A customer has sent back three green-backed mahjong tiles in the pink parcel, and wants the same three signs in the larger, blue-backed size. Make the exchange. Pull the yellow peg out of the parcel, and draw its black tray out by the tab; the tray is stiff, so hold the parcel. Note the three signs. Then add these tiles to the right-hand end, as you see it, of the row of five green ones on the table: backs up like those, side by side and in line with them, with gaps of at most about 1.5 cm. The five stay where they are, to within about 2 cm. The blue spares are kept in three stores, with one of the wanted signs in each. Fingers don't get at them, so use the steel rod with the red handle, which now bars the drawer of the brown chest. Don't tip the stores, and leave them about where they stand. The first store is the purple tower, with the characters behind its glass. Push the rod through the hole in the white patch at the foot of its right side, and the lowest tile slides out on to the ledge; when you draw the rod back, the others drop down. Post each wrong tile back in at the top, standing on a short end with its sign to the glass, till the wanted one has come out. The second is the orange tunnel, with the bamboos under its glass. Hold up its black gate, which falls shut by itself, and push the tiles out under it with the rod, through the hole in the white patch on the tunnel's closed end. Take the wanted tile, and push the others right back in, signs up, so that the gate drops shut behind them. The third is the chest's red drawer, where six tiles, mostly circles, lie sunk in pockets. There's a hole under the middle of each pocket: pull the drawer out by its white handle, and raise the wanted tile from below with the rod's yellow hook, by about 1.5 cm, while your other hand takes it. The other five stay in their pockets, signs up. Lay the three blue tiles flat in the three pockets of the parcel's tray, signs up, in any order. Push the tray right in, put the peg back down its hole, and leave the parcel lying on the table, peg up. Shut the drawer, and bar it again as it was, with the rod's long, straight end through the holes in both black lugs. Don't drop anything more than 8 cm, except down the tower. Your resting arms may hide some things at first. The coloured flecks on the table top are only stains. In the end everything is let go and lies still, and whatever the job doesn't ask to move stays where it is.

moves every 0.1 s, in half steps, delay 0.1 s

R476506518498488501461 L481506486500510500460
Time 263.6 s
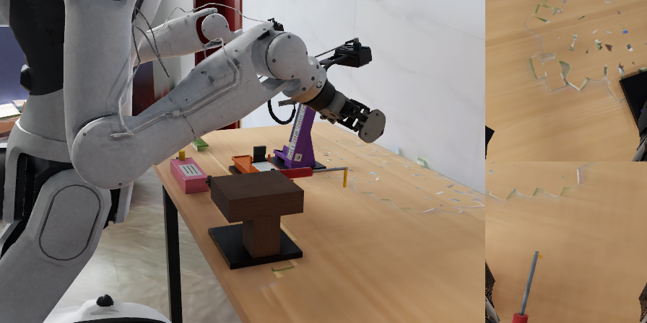C517 R557558485571560538549497413121e449551427 L533553629581559505506501400121e406532606

R450510533495478503461 L463514470498518499460
R445512535495476503474 L460516473498518499460
R445512535495476503493 L459516471501518498460
R440514538495474503500 L456516468501520498460
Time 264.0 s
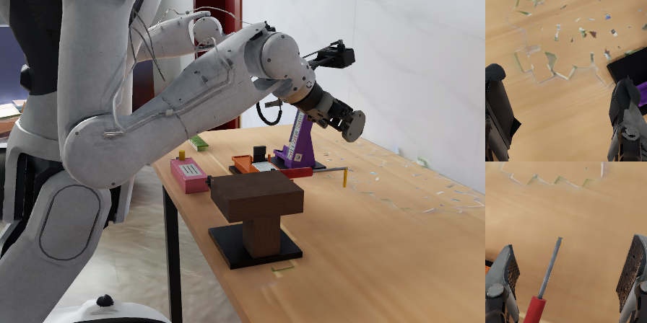C517 R549560490564562545561495421083e447550424 L527555624581558495494500400069e400531607

R443514537497476503500 L459518471498518499474
R445514535497476503500 L458516473498518499490
R440512538495474503500 L456516468498520499500
R445510535495478503500 L461516471500518500500
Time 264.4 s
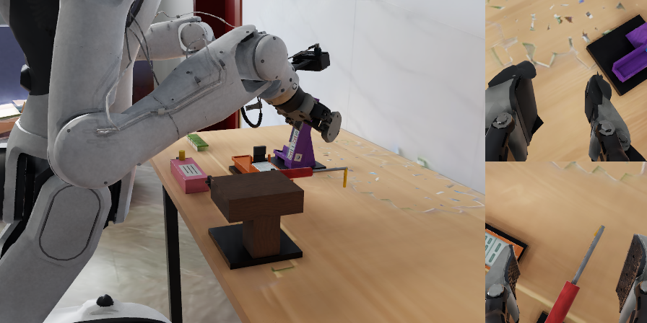C517 R539562497556564553572494431083e444549421 L520558618581557484481500402037e393530607

R445512537495476503500 L461516471500518500500
R440514540495474503500 L456516468498520499500
R443512535495476503500 L459516471498518499500
R443512535495476503500 L459516471500518500500
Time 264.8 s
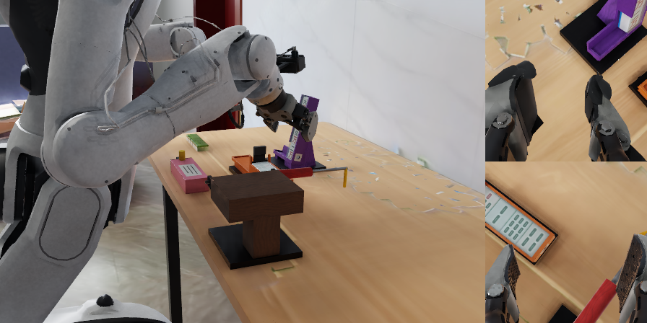C517 R527565505544567560584493447083e444548418 L510562610577556471465499406036e386527607

R440512538495474503500 L456516468501522498500
R445510537497476503500 L460516473499518498500e473472515
R447508536497476503500 L460518473498518499500e475464521
R442510539495474503500 L453524469499522502500
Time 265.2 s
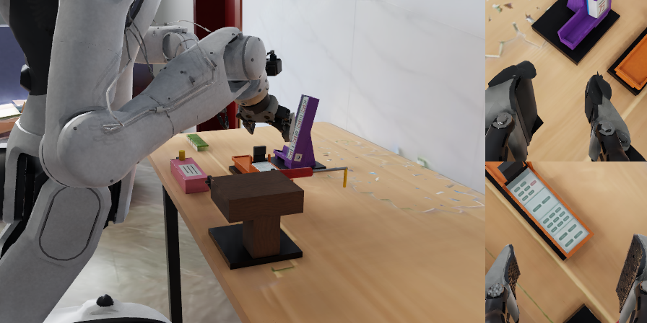C517 R516567512533570564592493460083e445547417 L503563604575554461454499411036e381524607

R447510536496476501500 L457522470499518502500
R447510536496476501500e528498496 L459518471500518500500e482466518
R445512537495474503500e534500500 L456516468500520500500e484458526
R448510534495476503500 L455520469499520502500
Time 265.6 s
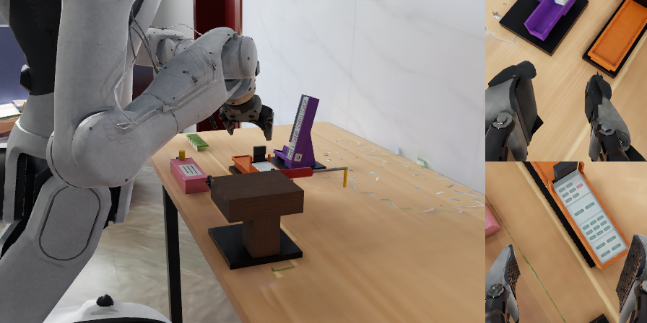C517 R504569520518572566598494480083e448548418 L494567597568554449440500420036e377518610

R450510535495476503500 L458520466498520501500
R442512541495474503500 L456520466498520499500e493470517
R449510537498478501500 L459518469498518499500e494460525
R447510536498476501500e536502513 L454522471499520502500
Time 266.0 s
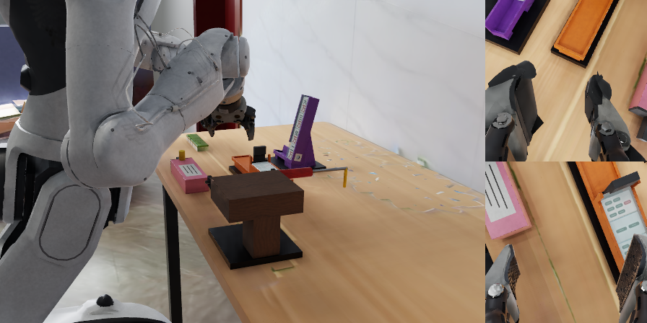C517 R494572526507575566600495495083e452549421 L487570591561552440430500428036e375514613

R444512539495474503500e547502518 L454522467500522500500
R450512535493476502500 L459518469500518500500e500470519
R450512535496476501500 L458516466498518501500e506460527
R442514539495474503500 L447522463499524502500
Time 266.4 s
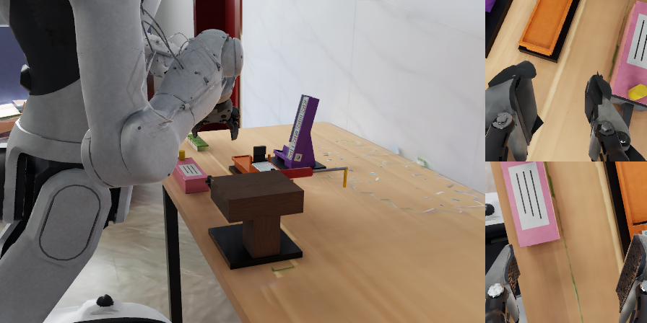C517 R482574534493577563599497515083e459549425 L477574584551552432420500440036e375508616

R453514531495480503500e537498522 L457518468498518501500
R465520527498484501500e540494512 L457518468498520499500e514472521
R469534520496484499500 L449520463499524498500e521464527
R475528513498488501500 L458518473499518502500
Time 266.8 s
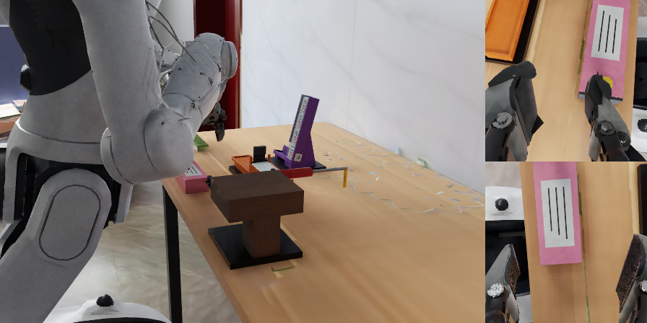C517 R473578540483579559596499528083e464550430 L468577577540551424411501454036e376504619

R486532510499494502500 L470518474499514502500
R494540506e514496494 L475516473500514500500e517492512
R493542502498496499500e515494492 L475516471498512499500e521488515
R499536498 L487516479500508500500
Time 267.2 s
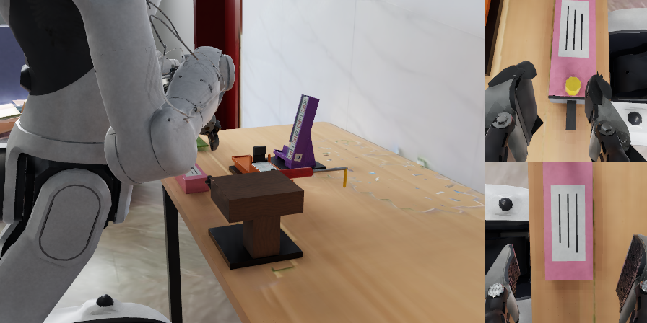C517 R469585542480579559595500533083e465550430 L461581571532551420407500463036e379502621

R501528498 L498516485
R501524498 L504512489
R499522498 L503510490e515498507
R497518497 L502508492e518494510
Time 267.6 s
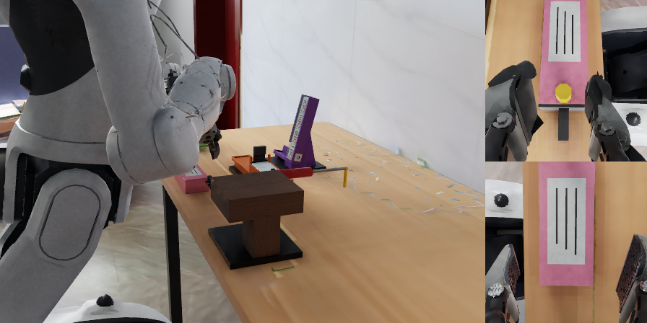C517 R470590543480579558594499534083e466549430 L460583568530550419406500466036e380503622

R497518497 L502510494
R499518498 L502508494
R499518498 L502508492
R497512497 L501506496
